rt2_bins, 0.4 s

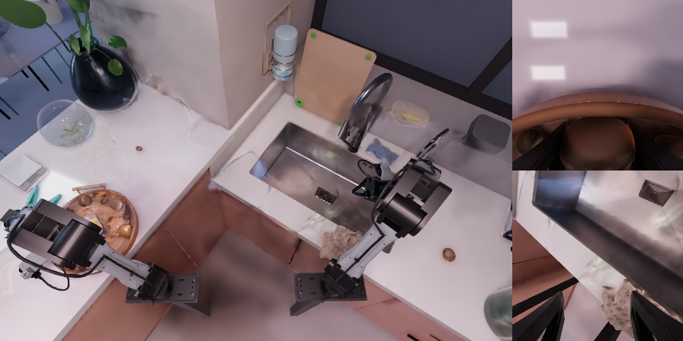R 296 -393 38, 26 53 -80, -8 -82 -57, 58. L 88 560 22, -19 11 -98, 55 83 -1, 48. Camera -135 -20 968, 49 -1 -87, -1 -100 1

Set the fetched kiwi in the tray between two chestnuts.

0 126 125 127 126 128 128 104 128 128 128 128 128 128 238
